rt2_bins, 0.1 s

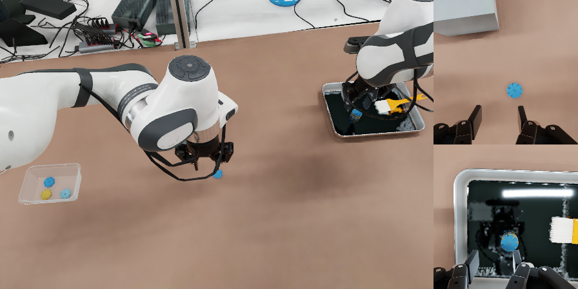R 584 -481 67, 1 1 -100, 0 -100 -1, 50. L 443 -29 75, 1 -2 -100, -12 -99 2, 50. Camera 57 -42 799, 52 -2 -85, -11 -99 -4

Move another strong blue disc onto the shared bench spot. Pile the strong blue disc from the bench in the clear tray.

0 129 126 121 128 128 128 109 128 127 120 128 128 128 109
